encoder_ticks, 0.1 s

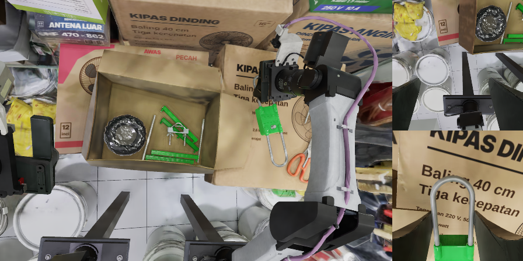R joints -9 130 118 -59 -13 -22, 485 -245 93, 34 17 -92, 27 -96 -7, 51. L joints 10 85 110 -87 4 11, 274 232 313, 47 1 -88, -2 -100 -3, 87. Camera 292 37 701, 10 -16 -98, 9 -98 17
1945,3526,3390,1372,1904,1794,51,2164,3016,3305,1054,2096,2169,87

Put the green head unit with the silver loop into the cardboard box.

1940,3502,3412,1371,1901,1789,10,2164,3016,3305,1054,2096,2169,87
